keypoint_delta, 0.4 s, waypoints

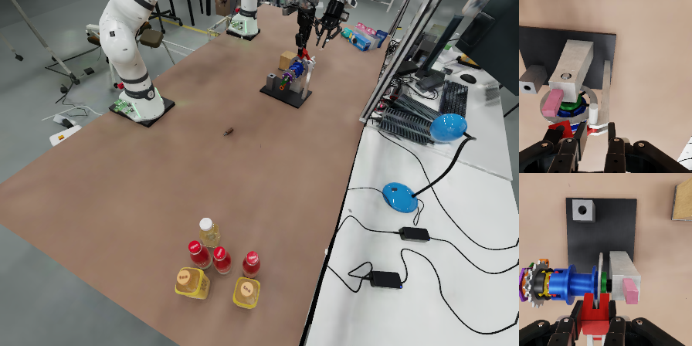R 240 514 1086, 8 100 -4, 51 -1 86, 31. L 331 492 1111, -26 86 -44, 88 3 -47, 27. Camera 767, 5 83 56, 100 -6 0

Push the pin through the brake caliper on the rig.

R472517518559490498529490446 L466504545508498496508486464
